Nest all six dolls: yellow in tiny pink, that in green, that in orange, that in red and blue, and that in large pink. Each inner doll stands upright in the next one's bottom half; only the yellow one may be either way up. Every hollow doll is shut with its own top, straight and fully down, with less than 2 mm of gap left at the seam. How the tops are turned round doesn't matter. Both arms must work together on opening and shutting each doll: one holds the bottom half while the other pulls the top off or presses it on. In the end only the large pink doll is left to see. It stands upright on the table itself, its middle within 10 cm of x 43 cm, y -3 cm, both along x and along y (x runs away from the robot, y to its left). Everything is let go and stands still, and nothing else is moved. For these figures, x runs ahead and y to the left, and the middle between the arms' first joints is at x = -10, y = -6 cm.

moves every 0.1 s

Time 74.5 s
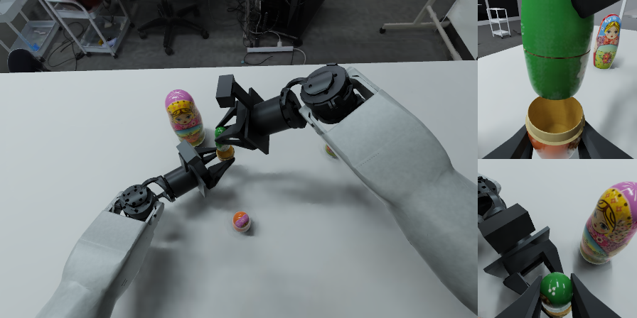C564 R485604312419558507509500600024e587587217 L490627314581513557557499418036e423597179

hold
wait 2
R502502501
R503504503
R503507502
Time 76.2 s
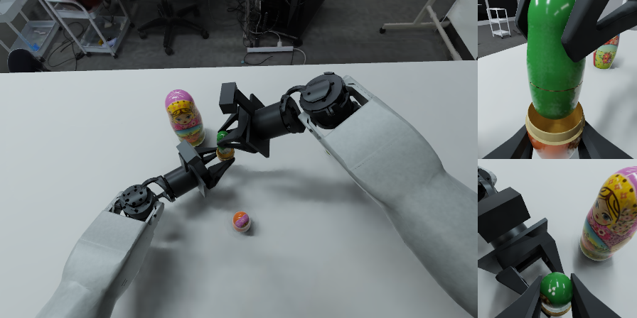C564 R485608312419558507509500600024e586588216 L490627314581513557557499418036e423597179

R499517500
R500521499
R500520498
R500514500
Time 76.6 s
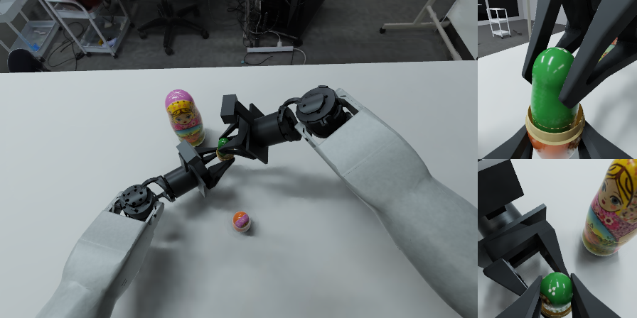C564 R485615312419558507509500600024e585589215 L490627314581513557557499418036e423597179

R500508501
R500503501
hold
hold
hold
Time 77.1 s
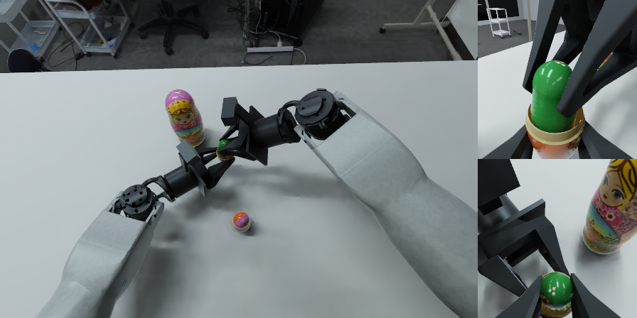C564 R485617313419558507509500600024e585589215 L490627314581513557557499418036e423597179

R500500500500501500516
R500499500500501500516
R500489499500500500511
R500478499
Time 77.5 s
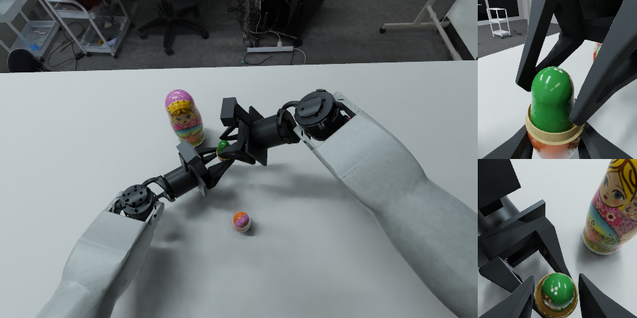C564 R485616312419558507509501600038e585589214 L490627314581513557557499418036e423597179

R506469487501500500521
R513466475501500500521
R522492461500500500511
R516512469
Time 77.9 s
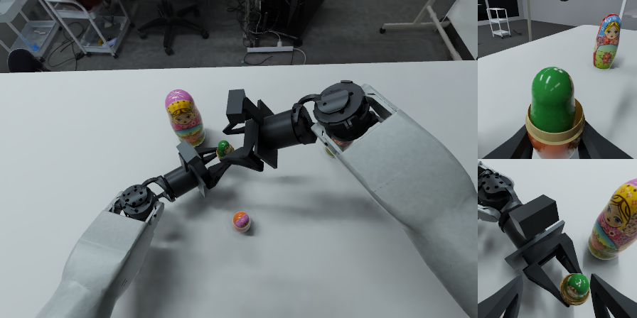C564 R489605303418557509509499600058e591588208 L490627314581513557557499418036e423597179

R517530462
R510519474
R514519467
R520525462
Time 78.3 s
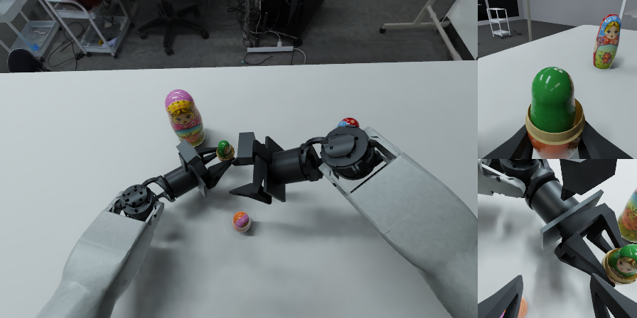C564 R493614292418557508509499600058e596588197 L490627314581513557557499418036e423597179

R521525460
R517526461
R511517473
R508510481
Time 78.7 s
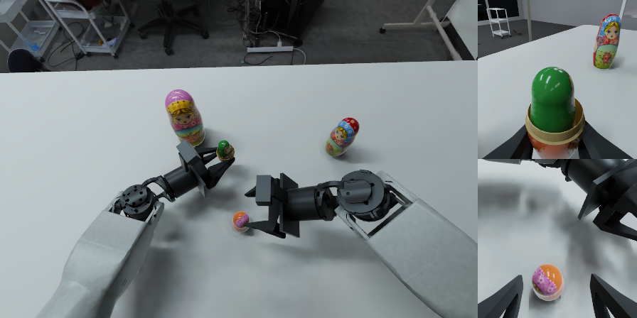C564 R498623278418557506509501600058e602585184 L490627314581513557557499418036e423597179

R506505490
R506504495
R504501498
R502499499
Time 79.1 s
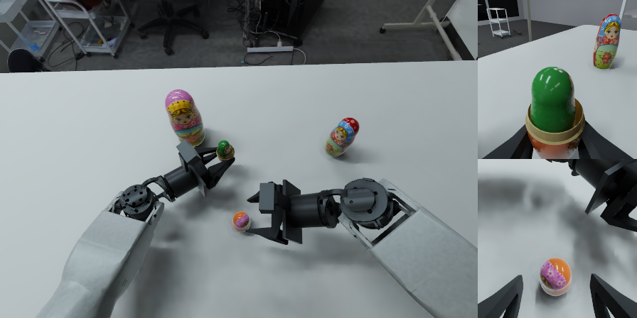C564 R499624276418557506509501600058e603584182 L490627314581513557557499418036e423597179

hold
R502499501
R502500501
R502500501
R502500501
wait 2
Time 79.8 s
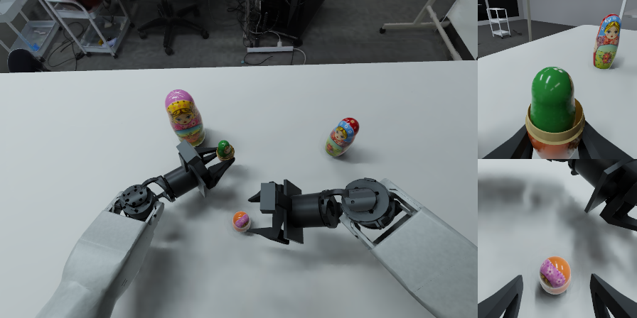C564 R500624276419558507509501600058e603584182 L490627314581513557557499418036e423597179

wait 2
R493506500
R487512500
R485518501
R483522500
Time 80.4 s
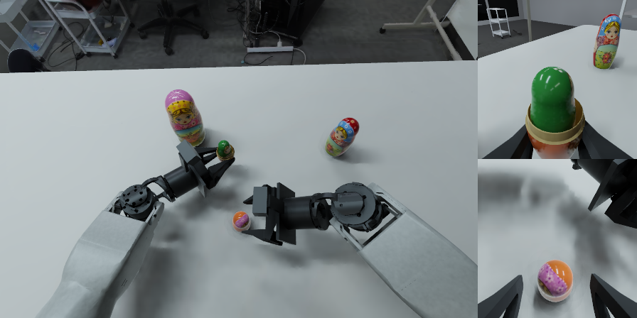C564 R497629276419558507509500600058e601586182 L490627314581513557557499418036e423597179

R489519502
R493515502
R495509501500501500491
R497506502500501500491
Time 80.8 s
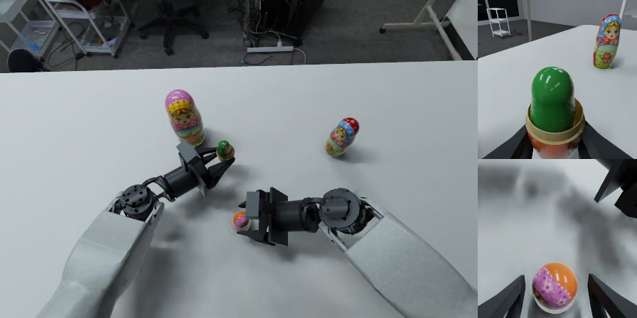C564 R494635277419558508510500600052e598588183 L490627314581513557557499418036e423597179

R497502501500500501482
R498501501500500501482
R498500500500500500482
R498500500500500500482
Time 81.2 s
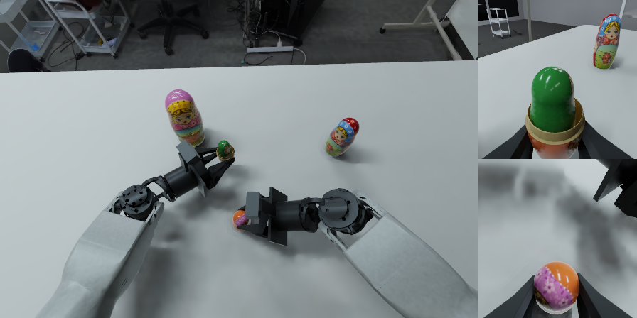C564 R494635277419558508510500600033e598588183 L490627314581513557557499418036e423597179

R498500500500500500482
R498500500500500500482
R498500500500500500491
R499500501500500500491
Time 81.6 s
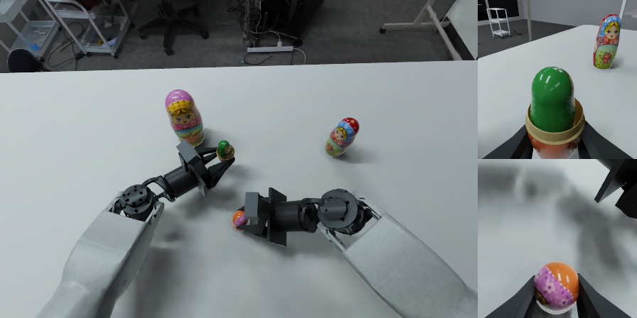C564 R494635277419558508510500600033e597588183 L490627314581513557557499418036e423597179

R499500501500500500491
hold
hold
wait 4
R500490500
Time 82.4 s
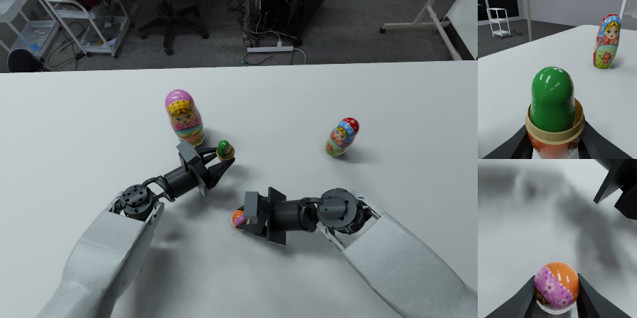C564 R494635277419558508510500600033e597588183 L490627314581513557557499418036e423597179

R500480500
R498460509
R497446516
R496445536
